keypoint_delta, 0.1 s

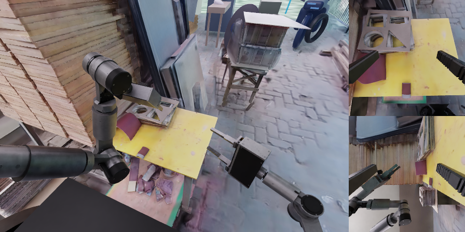R 135 450 399, -69 0 72, 0 100 0, 92. L -98 389 527, 24 79 57, 92 0 -40, 92. Base. Head 23 40. Camera 590, 0 64 77, 100 0 0

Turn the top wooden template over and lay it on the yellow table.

R500500500 L500500500 B508495500 E500500
